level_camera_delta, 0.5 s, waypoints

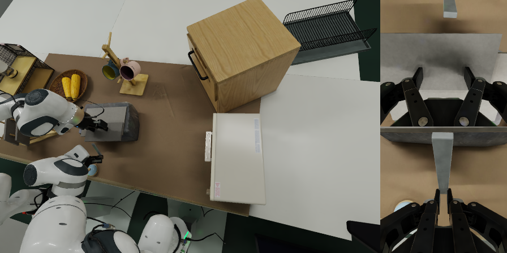R -590 832 159, 2 94 33, 100 -1 -3, 14. L -581 784 295, 1 100 0, -100 1 2, 71. Camera 921, -14 93 34, 99 15 0

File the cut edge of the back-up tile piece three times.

R426520529518499499486 L500505501500500501499
